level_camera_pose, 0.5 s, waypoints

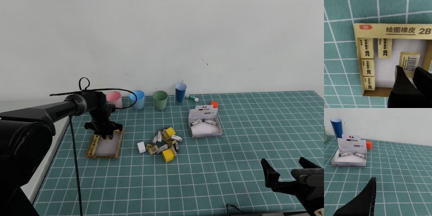R 363 426 164, 7 35 93, 99 -15 -2, 100. L -228 553 328, -2 100 -1, 100 2 -4, 21. Camera 603, 1 75 66, 100 -1 0
R591606291507535593599485498100 L443638332498600499600502496021

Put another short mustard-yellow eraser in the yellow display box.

L443638334499600502600501496014
